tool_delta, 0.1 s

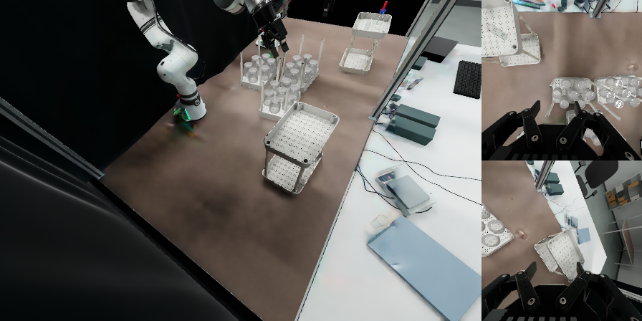R 130 386 764, 45 77 -46, 26 -61 -75, 88. L 476 463 1357, 3 100 -2, -55 0 -83, 79. Camera 861, -6 82 57, 100 7 0

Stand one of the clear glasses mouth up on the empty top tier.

R514482496481502469500 L477560523500499501501
